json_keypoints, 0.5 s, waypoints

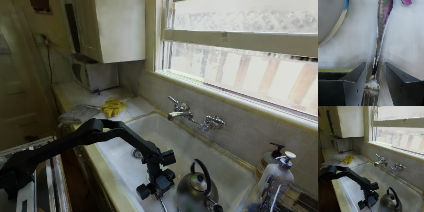R 429 -257 23, -2 -36 -93, -100 9 -1, 24. Camera 143 -533 704, 60 65 -46, 75 -66 5
{"arm": {"points": [432.1, -214.3, 134.6, 451.2, -259.0, 22.8, 407.5, -255.1, 22.3]}}

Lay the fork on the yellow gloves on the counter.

{"arm": {"points": [432.1, -214.3, 134.6, 439.3, -257.9, 22.6, 419.4, -256.1, 22.4]}}
